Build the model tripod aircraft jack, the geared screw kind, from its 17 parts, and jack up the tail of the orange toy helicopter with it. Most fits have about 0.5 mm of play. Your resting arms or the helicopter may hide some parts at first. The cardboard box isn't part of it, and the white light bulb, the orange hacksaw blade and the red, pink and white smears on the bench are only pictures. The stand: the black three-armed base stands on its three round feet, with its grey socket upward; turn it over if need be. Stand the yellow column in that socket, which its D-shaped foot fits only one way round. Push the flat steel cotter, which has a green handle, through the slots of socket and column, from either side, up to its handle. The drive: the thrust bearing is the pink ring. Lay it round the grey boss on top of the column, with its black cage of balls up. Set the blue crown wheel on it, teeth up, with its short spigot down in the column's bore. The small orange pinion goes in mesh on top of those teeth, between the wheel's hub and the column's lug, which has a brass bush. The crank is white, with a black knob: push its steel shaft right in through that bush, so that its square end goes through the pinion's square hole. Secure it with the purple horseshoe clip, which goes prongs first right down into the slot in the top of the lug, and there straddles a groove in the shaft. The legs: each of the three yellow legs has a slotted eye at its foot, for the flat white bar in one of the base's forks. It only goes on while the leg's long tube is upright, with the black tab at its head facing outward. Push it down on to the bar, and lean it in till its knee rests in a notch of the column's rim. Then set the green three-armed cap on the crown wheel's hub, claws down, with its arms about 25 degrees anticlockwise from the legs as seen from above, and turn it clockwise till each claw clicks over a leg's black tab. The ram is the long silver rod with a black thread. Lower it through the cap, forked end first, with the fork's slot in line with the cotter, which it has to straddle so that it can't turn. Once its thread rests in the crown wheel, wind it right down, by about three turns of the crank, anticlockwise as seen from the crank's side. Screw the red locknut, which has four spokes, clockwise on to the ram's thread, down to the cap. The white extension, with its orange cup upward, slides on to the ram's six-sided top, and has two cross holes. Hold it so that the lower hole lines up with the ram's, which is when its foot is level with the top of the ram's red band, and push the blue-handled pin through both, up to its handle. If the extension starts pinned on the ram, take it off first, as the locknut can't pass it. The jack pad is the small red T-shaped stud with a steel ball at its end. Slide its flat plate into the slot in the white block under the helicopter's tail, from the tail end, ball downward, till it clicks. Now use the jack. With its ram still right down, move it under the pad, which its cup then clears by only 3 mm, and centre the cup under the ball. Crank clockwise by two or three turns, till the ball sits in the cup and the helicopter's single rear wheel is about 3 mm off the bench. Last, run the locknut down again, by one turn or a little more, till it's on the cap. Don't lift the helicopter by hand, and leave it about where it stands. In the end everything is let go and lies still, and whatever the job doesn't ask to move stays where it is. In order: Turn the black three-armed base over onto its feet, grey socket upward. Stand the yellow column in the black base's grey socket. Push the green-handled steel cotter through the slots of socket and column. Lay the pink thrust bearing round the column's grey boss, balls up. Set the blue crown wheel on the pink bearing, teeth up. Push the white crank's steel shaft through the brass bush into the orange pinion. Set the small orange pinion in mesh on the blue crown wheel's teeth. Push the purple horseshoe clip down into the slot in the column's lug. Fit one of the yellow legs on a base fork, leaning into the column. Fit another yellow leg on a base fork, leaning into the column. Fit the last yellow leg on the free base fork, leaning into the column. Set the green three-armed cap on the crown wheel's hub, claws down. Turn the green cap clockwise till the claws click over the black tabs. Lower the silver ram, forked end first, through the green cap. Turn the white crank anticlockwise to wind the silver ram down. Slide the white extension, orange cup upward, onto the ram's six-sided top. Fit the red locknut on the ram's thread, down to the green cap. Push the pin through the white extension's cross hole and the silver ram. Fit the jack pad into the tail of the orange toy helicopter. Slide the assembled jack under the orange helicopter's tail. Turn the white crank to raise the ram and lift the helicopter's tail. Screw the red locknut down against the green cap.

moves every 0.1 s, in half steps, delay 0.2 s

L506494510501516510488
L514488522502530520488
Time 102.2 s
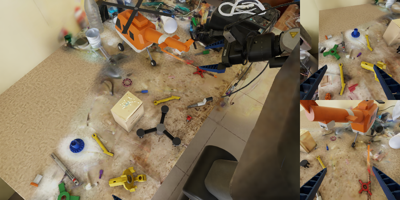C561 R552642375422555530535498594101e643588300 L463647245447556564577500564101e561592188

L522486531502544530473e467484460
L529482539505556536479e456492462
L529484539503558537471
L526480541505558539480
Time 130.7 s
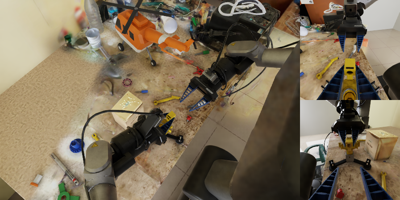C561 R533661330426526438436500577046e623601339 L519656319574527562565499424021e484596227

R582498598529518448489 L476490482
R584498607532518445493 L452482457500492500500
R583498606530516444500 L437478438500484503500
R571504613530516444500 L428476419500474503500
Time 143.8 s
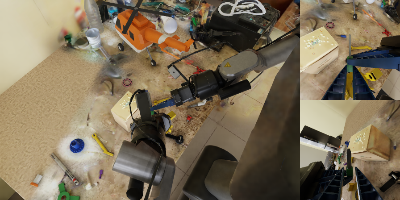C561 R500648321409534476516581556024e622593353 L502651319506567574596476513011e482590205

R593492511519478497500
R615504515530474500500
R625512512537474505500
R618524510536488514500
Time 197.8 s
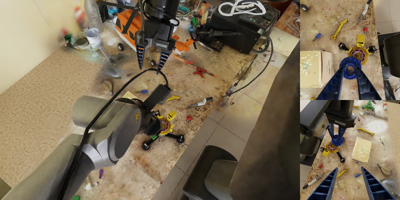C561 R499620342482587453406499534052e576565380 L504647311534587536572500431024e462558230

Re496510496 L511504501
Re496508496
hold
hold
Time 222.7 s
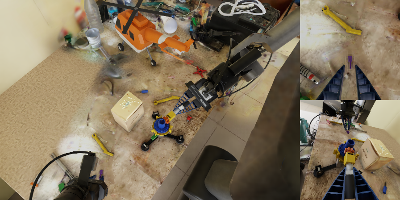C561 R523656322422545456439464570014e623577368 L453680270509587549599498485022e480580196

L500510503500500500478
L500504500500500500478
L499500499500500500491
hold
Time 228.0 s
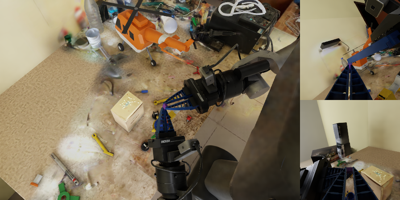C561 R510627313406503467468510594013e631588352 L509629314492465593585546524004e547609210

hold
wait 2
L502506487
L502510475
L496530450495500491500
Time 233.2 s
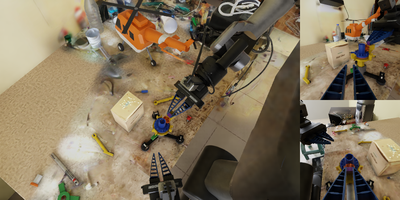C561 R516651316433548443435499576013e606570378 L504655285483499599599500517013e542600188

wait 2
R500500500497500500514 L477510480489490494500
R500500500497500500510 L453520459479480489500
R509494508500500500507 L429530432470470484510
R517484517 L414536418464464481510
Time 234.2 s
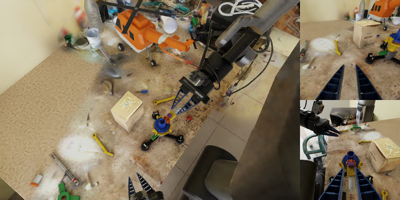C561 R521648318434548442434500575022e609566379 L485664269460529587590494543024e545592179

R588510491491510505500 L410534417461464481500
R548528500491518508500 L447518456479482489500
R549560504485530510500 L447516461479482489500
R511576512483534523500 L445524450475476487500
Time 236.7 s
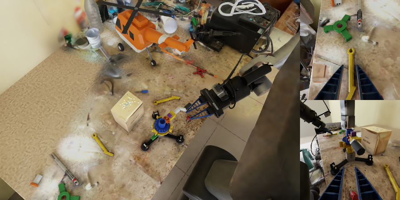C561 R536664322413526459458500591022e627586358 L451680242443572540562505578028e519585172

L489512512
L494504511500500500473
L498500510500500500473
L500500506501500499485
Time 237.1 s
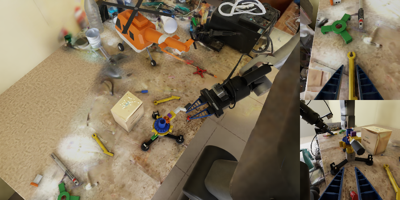C561 R536664322413526459458500591022e627586358 L449683243443572540562505578022e517588175

L500500506501500499491
L501500504500500500491
L500500503500500500491
hold
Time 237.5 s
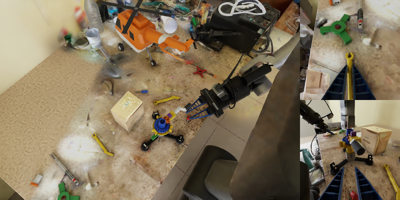C561 R536664322413526459458500591022e627586358 L449683244444572540562505578011e516588175

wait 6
L501482501
L500466500
L530462522505484482491
L558466542511466464491
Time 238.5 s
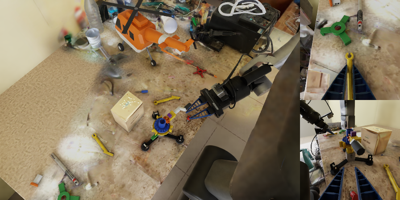C561 R536664322413526459458500591022e627586358 L449681244444573540562505578011e515587175

L579472569517462456491
L579480569518460454491
L582484572520458453491
L581482570517458453491
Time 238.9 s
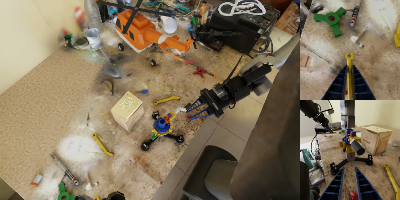C561 R536664322413526459458500591022e627586358 L461676252455583533540486591011e513586175

L578480570517458453491
L576480571518456454491
L578482570518456454491
L578482570518458454491e523536538
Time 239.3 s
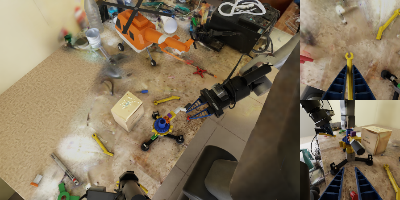C561 R536664322413526459458500591022e627586358 L477674264474591532506469595011e514593181

L578482567517456453491e528532537
L578482567517456453491
L578482567519456452491
L580486563517456450491
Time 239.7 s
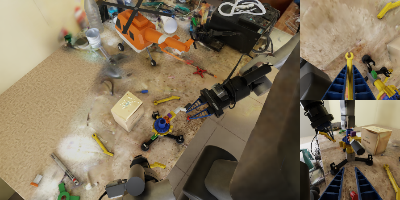C561 R536664322413526459458500591022e627586358 L496671279497592539459463584011e521601189

L580488560516456451491
L581488562516456451491
L583488560516456451491
L583488560514456450491
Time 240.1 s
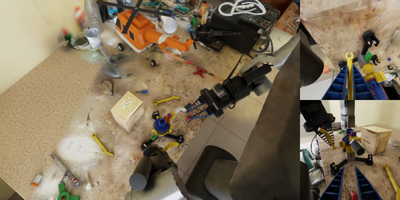C561 R536664322413526459458500591022e627586358 L513668293515584552425475561011e532606196

L567490548512464460491e539496505
L550492536509474471491e515494492
L525500513504490486491
L510500502
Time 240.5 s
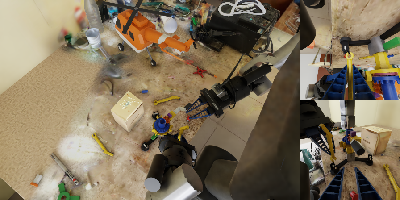C561 R536664322413526459458500591022e627586358 L527665304522572566407497535011e544607200

hold
hold
hold
hold
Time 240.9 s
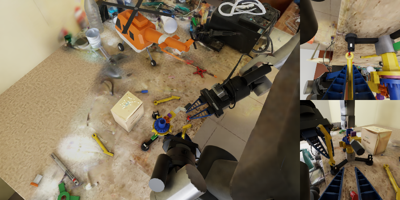C561 R536664322413526459458500591022e627586358 L530665305524570567406501533011e544606200

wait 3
L499504501503502503491
L499506501505506503491
L499510499504506502491e464500486
L497510500503506503491e461500486
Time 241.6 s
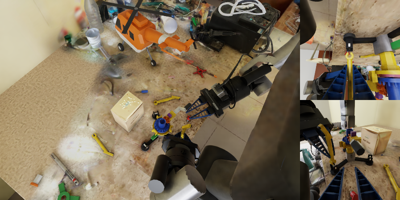C561 R536664322413526459458500591022e627586358 L529665305524569568406499534011e543606199

L501508499
L503506500
L501508501
L501508501
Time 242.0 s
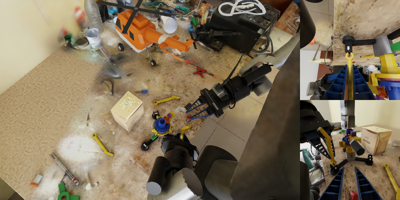C561 R536664322413526459458500591022e627586358 L529667305524569569407497537011e539606197

L501508501e483500496
L503510500e480500496
L503508500
L501508499
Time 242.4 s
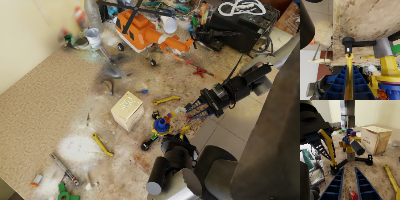C561 R536664322413526459458500591022e627586358 L529668305525568569407497537011e537606197

L501508499
L500508497
L500508497
L500508497
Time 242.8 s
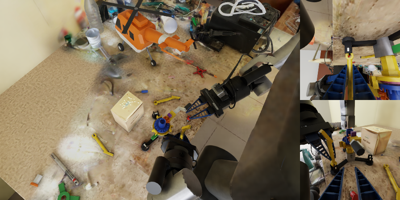C561 R536664322413526459458500591022e627586358 L529668306525568569407496537011e536606196

L500508497
L500508497
L500508497
L500508497
L500508497
L500508497
L500508497
L500508497
L500502497
L499496499
L500492500
L499488501501500501491
L499492501
hold
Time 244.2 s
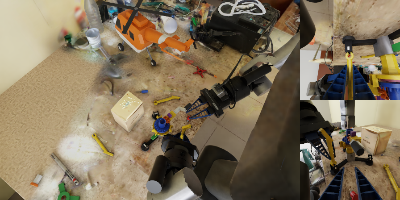C561 R536664322413526459458500591022e627586358 L529667305525568569407497537011e536606196

hold
hold
L500502497504498496491
L502506496507498493491
L502514493
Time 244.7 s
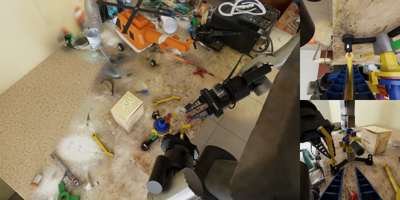C561 R536664322413526459458500591022e627586358 L529665306525567570407496537011e536606196

L500512497
L500508500
L500508500
L500510500
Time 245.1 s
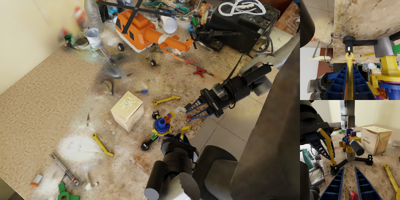C561 R536664322413526459458500591022e627586358 L529667305526565572407498536011e536605195

L501512501
L500510500
hold
hold
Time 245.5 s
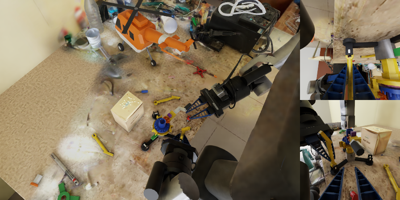C561 R536664322413526459458500591022e627586358 L529668305526565572407498536011e535605195

hold
L500504500
L500508500
L500508500
L500508500
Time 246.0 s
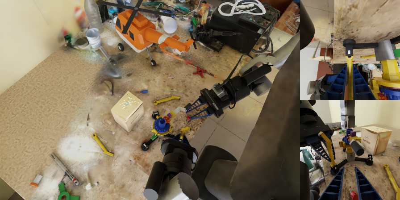C561 R536664322413526459458500591022e627586358 L529669305526565572407498536011e535606195

L500508500
L500508500
L500504500
hold
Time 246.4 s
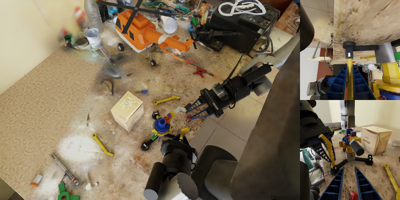C561 R536664322413526459458500591022e627586358 L529670305526565572407498536011e535606196

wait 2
L499502501495500488491
L496502501491498478491
L494500502490500474491
L494500502492500473491
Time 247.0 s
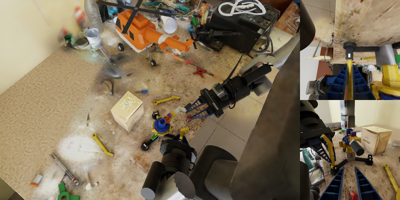C561 R536664322413526459458500591022e627586358 L529671305529565570407504535011e533606197

L493502504492500473491
L494502502489500472491
L494502502489500472491
L494502502492500473491
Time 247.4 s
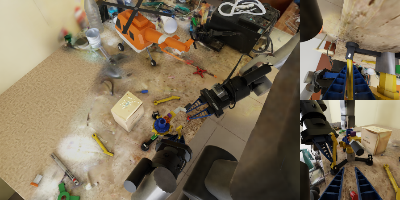C561 R536664322413526459458500591022e627586358 L528671305542562566409524534011e526608201

L494504502492500473491
L494504502490500474491
L497502503494502484491
hold
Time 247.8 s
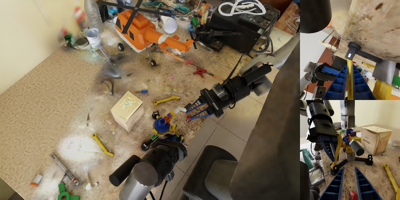C561 R536664322413526459458500591022e627586358 L527671306554557562416544532011e520610206

hold
hold
hold
R493510525504504489500 L500500500500500500514
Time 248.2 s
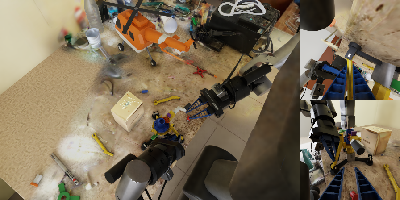C561 R536664322413526459458500591022e627586358 L526672306557556561418548532011e518610209

R486520547507506478500 L500500500500500500512
R476526575513508470506 L491490490500500500509
R470532590515510463506 L479480479
R467532599516510461500 L450474459500486484505
R467532599518508460500 L428472446499472469505
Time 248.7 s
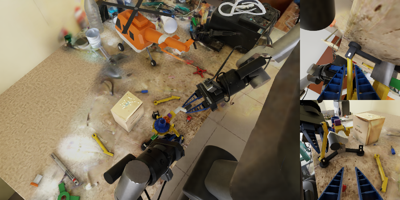C561 R533670333418545466463502593025e625581363 L525670305557556561419548532021e517610208

R474524576515506468500 L406480439497460454506
R475514557510504478500 L403482445499454448500
R487508525504502489500 L399470477509450450500
R495502510 L399452507518448454500
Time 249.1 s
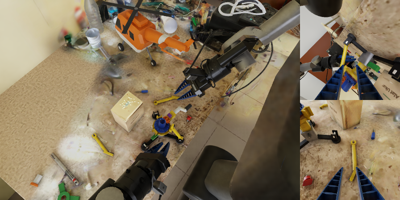C561 R529676350429567476469501595027e618576371 L513665297556544570426565519026e515608203

R503504500 L413432550528450465500
R503504500 L424422578533450476500
L466412567526444472500
L496410541515440465500
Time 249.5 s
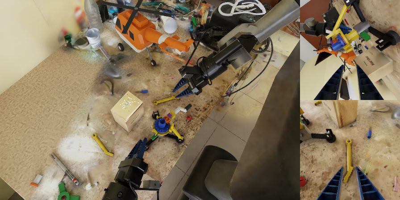C561 R527677353432570478470501595027e615575374 L493656297537519591446584505028e516609205

L541416501501442459500
L571422477490446455500e677426423
L573442468488460462500e629416420
L567456473490474471500
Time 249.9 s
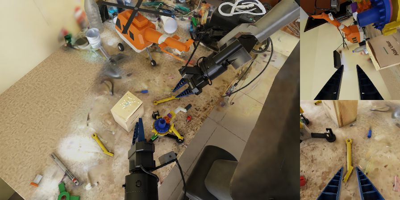C561 R527677353432570478470501595027e615575374 L491636307493506600472596493028e546607203

L535478485492486485500
L516490497499496496500e509482484
L501498499
hold
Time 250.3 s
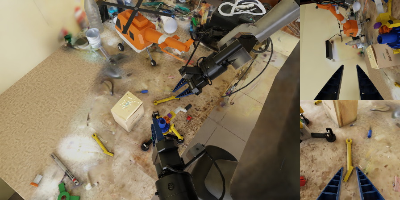C561 R527677353433570478470501595027e615575374 L501629303478514597490598484028e563595193

hold
hold
R488512495
R475522490499500496500
R472522490
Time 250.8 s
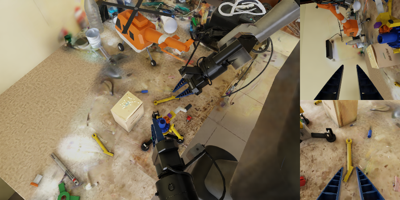C561 R527678353432570478470501595027e614575374 L501629302478514597490598484028e562594192

R476516494
R486516496
R489514496
R494508500500500500473
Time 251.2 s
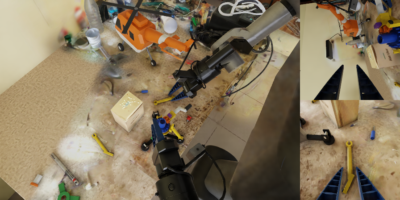C561 R522682351434571477470502595027e609578373 L501629302478514597490598484028e562594192

R497502500500500500473
R501500501500500500485
R500500500500500500491
R500500500500500500491
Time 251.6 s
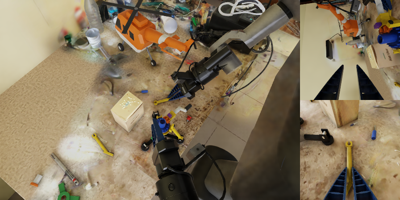C561 R521683351434571477470502595010e608580373 L501629302478514597490598484028e562594192

R500500500500500500491
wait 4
R500484500 L501502507
R500466500 L499502514500498497500
R518436484496498496490 L499504511e477504486
R537416467492494494490 L498502504e473502479
R545404452485492492491 L503504500
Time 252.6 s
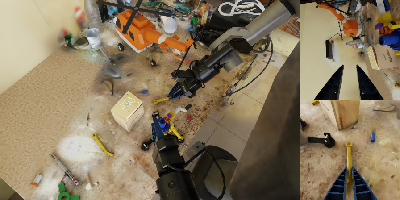C561 R522678350434572477470503595010e609576374 L501629304477513596491598484028e562595192

R547404445482494489490
R525404435468502491491
R503404425452510491490 Le484500488
R479412428445516492491 Le482500486
